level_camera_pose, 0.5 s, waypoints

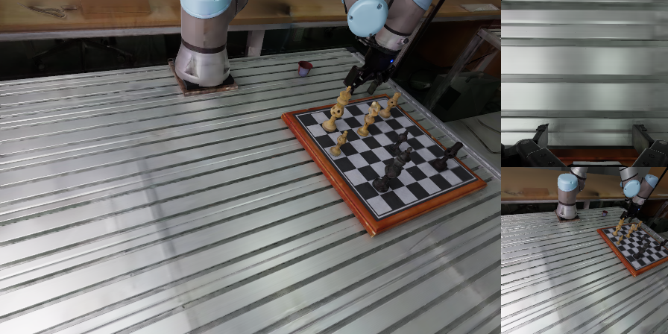R 411 494 772, -3 100 5, 90 0 44, 90. Camera 500, 12 74 66, 99 -16 0
R603623443497600505590500544090

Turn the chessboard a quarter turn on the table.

R609624436498600505594500535090
